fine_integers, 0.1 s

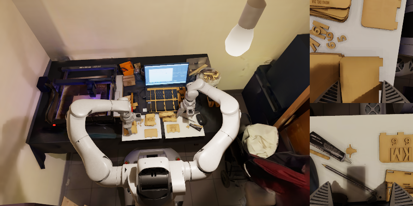R 500 -272 81, -1 0 -100, 3 100 0, 102. L 425 157 50, 0 1 -100, -99 -13 0, 67. Camera -165 7 1399, 52 -3 -86, -7 -100 0
50035,-27242,8134,-510,-31334,-1,10228,42528,15703,5034,-23564,20737,130,6728

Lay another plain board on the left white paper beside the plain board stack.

50032,-27241,8131,-517,-31330,12,10421,40308,15069,3718,-22236,22261,29,6423
